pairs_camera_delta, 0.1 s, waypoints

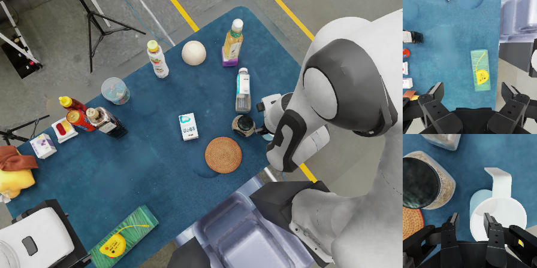R 262 -12 915, 6 20 98, 96 -27 -1, 38. L -243 199 439, 0 20 98, 59 79 -16, 85. Camera 985, 0 -21 -98

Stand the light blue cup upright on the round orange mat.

R: position x=-1 y=+1 z=+1 rotation rx=+0.4 ry=+0.3 rz=+1.0 grip=+1
